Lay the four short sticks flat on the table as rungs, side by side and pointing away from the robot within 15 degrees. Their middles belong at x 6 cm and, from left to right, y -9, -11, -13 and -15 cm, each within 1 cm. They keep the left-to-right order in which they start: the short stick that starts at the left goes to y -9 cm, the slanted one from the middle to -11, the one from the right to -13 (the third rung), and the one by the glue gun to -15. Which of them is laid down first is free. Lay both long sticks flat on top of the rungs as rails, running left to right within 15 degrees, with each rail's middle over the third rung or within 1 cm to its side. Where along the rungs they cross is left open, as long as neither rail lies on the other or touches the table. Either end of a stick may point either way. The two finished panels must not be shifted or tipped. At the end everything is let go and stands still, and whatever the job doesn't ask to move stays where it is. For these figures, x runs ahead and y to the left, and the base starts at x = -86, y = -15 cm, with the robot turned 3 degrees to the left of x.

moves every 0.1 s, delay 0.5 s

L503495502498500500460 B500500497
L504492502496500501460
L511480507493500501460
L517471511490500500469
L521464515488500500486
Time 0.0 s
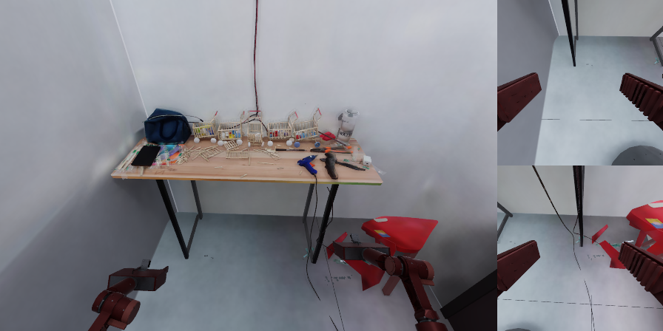C538 R602708374501573568600500498093e605657230 L405720354503575566600500496092e397657213 E500538

L523460517487500501500
L524458518487500501500
L524458517487500501500
L525457519488500501500
L525457519487500500500
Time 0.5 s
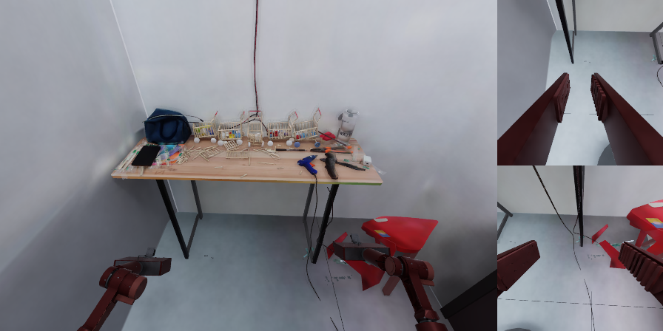C538 R602708374501573568600500498093e605657230 L413707360502584555600500496021e401656229 E500538

L524457518487500500500
L524456520488500501500e510462562
L524457518487500501500e508456559
L522458518487500501500
L521460517488500500500
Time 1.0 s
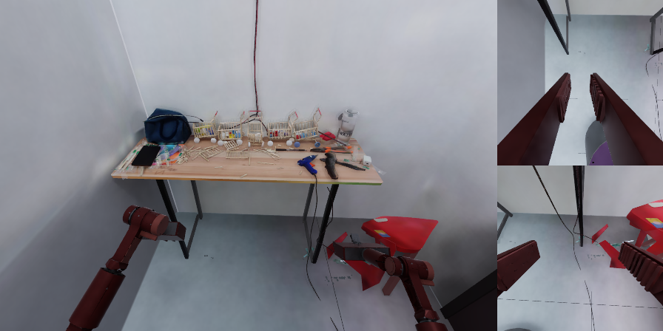C538 R602708374501573568600500498093e605657230 L428683369501595533600500496021e410647262 E500538

L521463515489500500500
L513475510492500501500
L507482507496500501500e498474518
L502494502e493488508
L498501500
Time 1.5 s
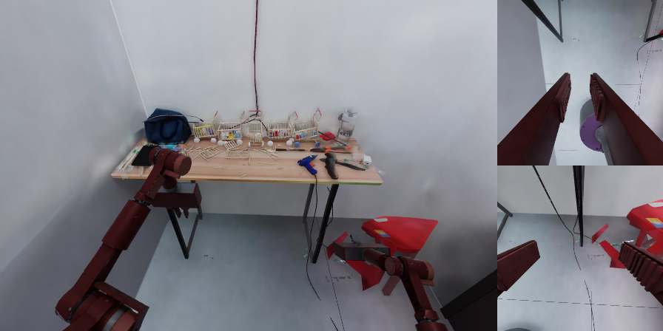C538 R602708374501573568600500498093e605657230 L442661379501600509600500495021e418626291 E500538

L497503499
L497503498
L497503498
L497503498
L497503498
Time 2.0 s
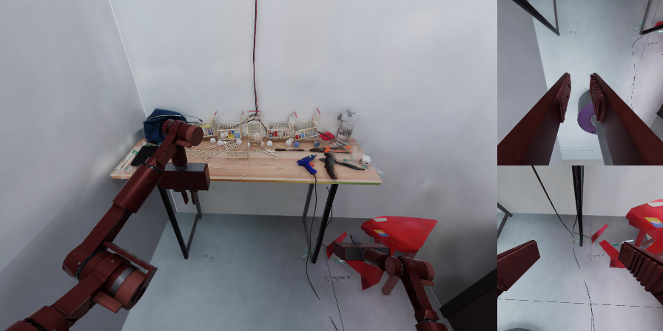C538 R602708374501573568600500498093e605657230 L447652382500600502600500495021e421612301 E500538

L498504498
L498503499
L497503499
L497503498
L497503498
L497503498
L497503498
L498503498
L497503499
L497503499
L498502499
L498502499
L498502499
L499502499
L499502499
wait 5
B504498495
B509495491
B513493486
B517491484
B518491483
B518491482
B518491482
B518491482
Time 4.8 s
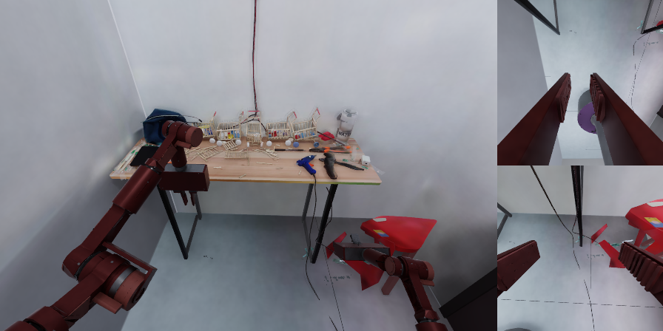C538 R603708374501573568600500498093e606657230 L447653382500600501600500495021e421612302 E500538

B518491482
B518491482
B518490482
B518490482
B518490482
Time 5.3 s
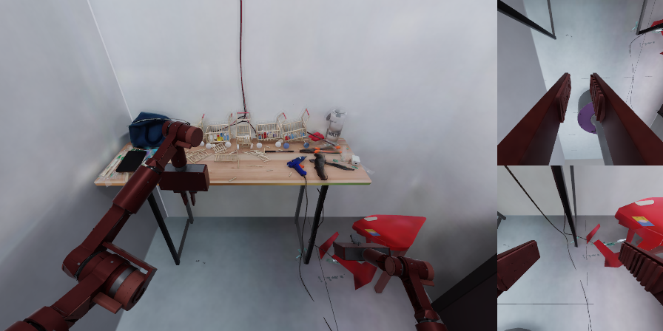C537 R599704380501573568600500498093e602653237 L444649389500600501600500495021e418608308 E500538

B518491482
B518491482
B518491482
B518491482
B518491482
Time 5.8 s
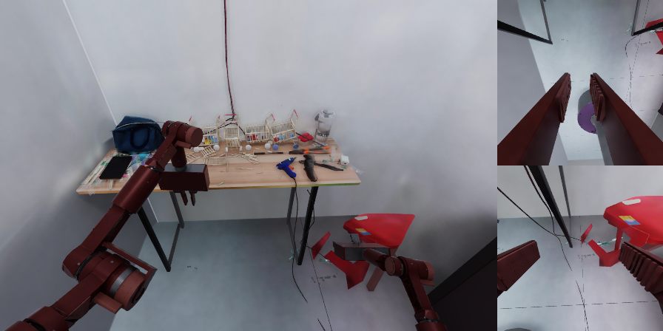C537 R601702381501573568600500498093e604651238 L446646390500600501600500495021e420605309 E500538

B518491482
B518491482
B518491482
B519491482
B519491482
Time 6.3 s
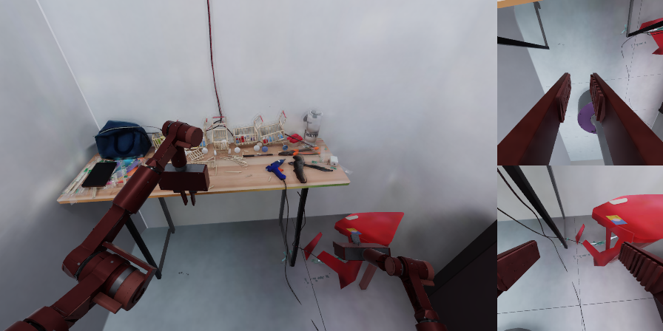C538 R602708376502573568600500497093e603657233 L446653386500600501600500494021e420612306 E500538

B519491482
B518491482
B518491482
B518491482
B518491482
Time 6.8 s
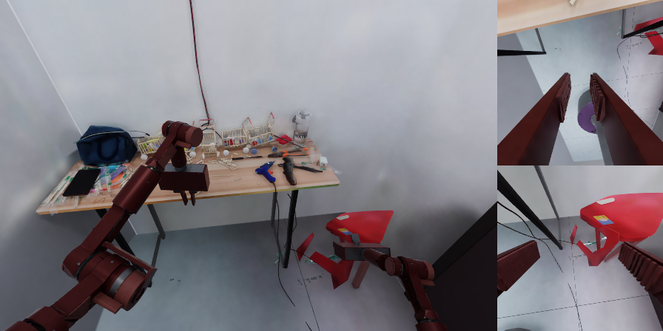C538 R603701376501573568600500497093e605650233 L448646385500600501600500495021e421605305 E500538

B518491482
B518491482
B518491482
B518491482
B519491482
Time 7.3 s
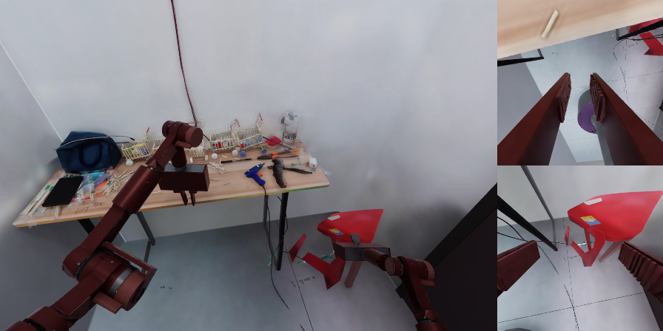C537 R601703381502573568600500497093e603652237 L445648390500600501600500494021e419607310 E500538

B519491482
B519491482
B518491482
B518491482
B518491481
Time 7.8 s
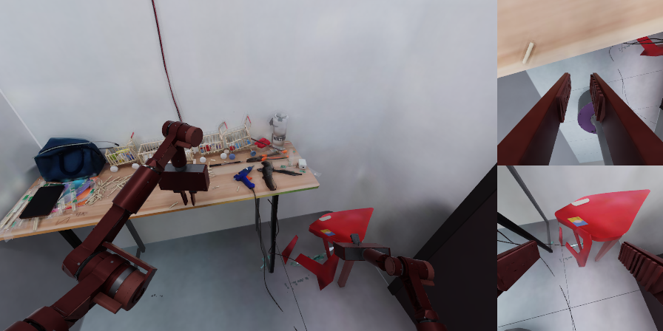C538 R604707375501573568600500498093e607656232 L448652383500600501600500495021e423611302 E500538

B518491481
B518491482
B518491482
B518491482
B519491482
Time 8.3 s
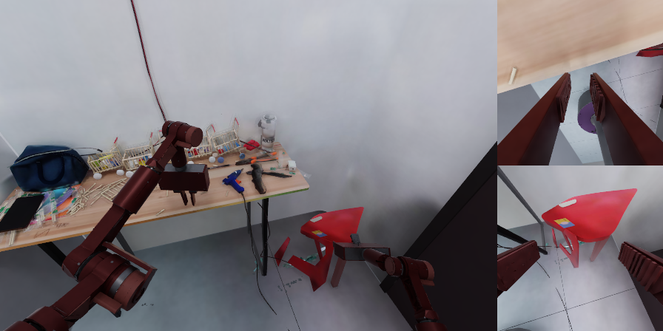C539 R602705376501573568600500498093e604654232 L446650384500600501600500495021e420609304 E500538

B519491482
B519491482
B518491482
B518491482
B518491482
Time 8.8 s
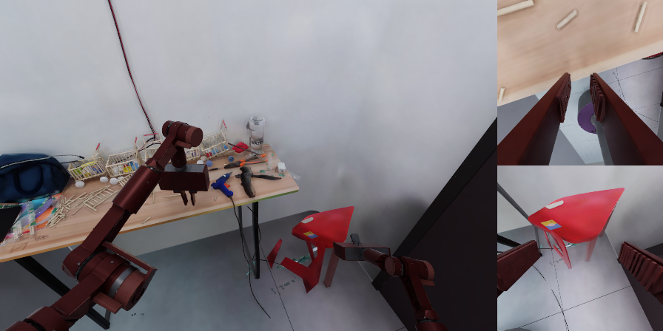C538 R600704378501573568600500498093e602653235 L444649387500600501600500495021e418608306 E500538

B518491482
B519491482
B519492482
B514494487
B509496491
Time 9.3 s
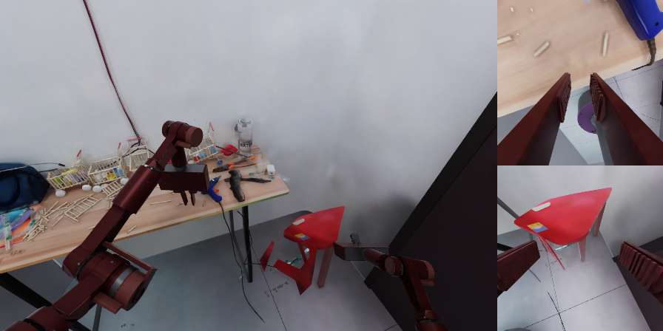C538 R601706378501573568600500498093e603655234 L445651387500600501600500495021e419610306 E500538

B505498495
hold
hold
hold
hold
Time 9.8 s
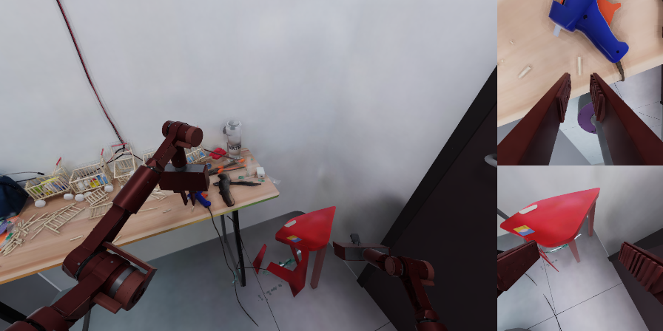C538 R600705377501573568600500498093e603654234 L444650386500600501600500495021e418609305 E500538

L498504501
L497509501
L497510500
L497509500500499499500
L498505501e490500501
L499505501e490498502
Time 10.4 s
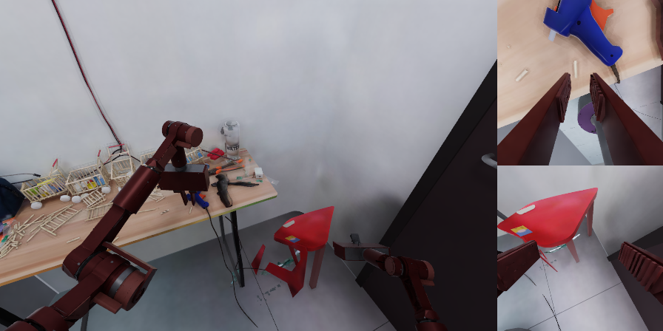C538 R599705377501573568600500498093e602654234 L444650385500600501600500495021e418609305 E500538

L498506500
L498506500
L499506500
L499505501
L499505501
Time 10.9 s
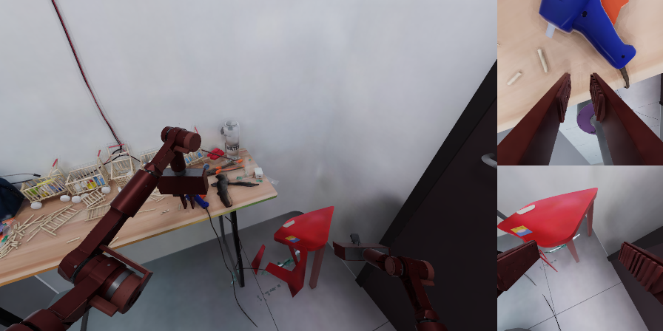C538 R599705377501573568600500498093e602654234 L442655386501600501600499496021e415610304 E500538

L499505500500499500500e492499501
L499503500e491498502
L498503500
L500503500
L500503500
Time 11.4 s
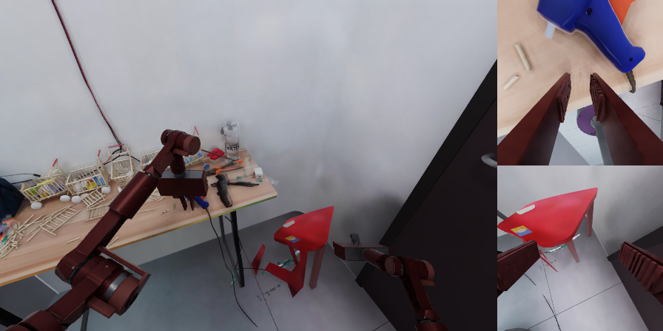C538 R599705377501573568600500498093e602654234 L442657386501600501600499497021e414611304 E500538

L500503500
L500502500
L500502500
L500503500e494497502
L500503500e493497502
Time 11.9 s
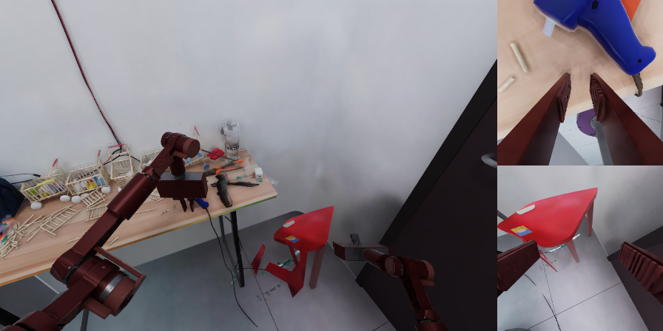C538 R599705377501573568600500498093e602654234 L441659386501600501600499497021e411611304 E500538

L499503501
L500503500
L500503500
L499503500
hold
